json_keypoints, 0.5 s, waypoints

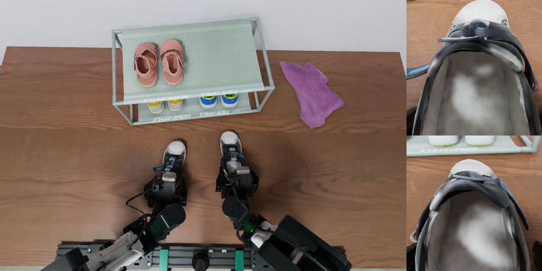R 274 -104 37, 91 7 -41, 8 -100 -1, 88. L 233 111 28, 83 -7 -55, -11 -99 -3, 87. Camera 150 6 848, 28 -1 -96, 2 -100 1
{"right": {"points": [164.3, -113.3, 85.7, 269.4, -50.8, 37.2, 277.7, -158.2, 36.5]}, "left": {"points": [133.4, 119.6, 93.9, 227.3, 57.6, 26.1, 238.7, 163.8, 29.0]}}

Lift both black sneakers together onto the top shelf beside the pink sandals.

{"right": {"points": [161.5, -115.3, 80.1, 266.4, -67.7, 30.2, 274.1, -141.5, 30.9]}, "left": {"points": [134.6, 123.3, 91.8, 229.0, 77.5, 22.7, 237.7, 151.3, 25.7]}}
